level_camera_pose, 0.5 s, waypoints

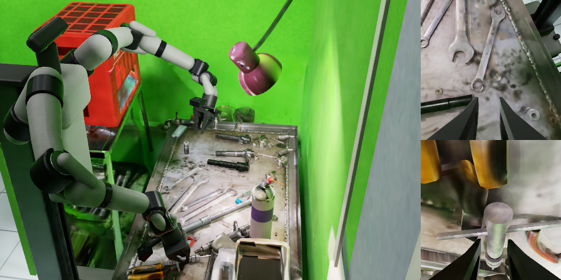R -76 1057 1017, 33 94 9, -25 0 97, 26. L -39 934 1537, -29 80 -53, -87 0 49, 21. Camera 1077, 0 54 84, 100 0 0
R481764504533594509475500597026 L490734634471580447413500549021

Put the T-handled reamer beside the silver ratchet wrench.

R481765505533594509476500597000 L490734634471580447413500549022
